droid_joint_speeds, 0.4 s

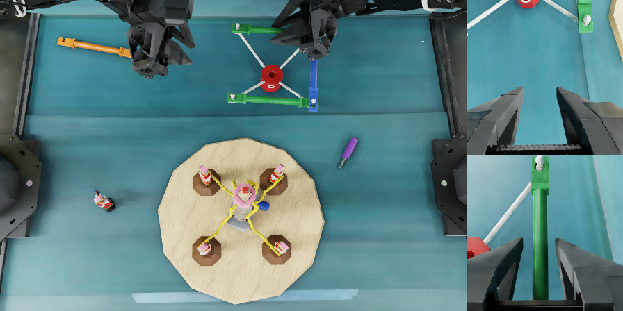R joints -51 18 26 81 35 -113, 296 -78 75, 5 76 -64, 100 -8 -2, 27. L joints 40 2 24 -37 42 69, 212 84 145, -5 -58 -81, -99 11 -2, 27. Camera -160 12 775, 28 -1 -96, 0 -100 1

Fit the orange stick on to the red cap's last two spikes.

[0.00, 0.00, -0.01, -0.01, 0.00, 0.01, 0.60, 0.23, -0.07, 0.03, 0.22, 0.24, 0.06, 0.54]
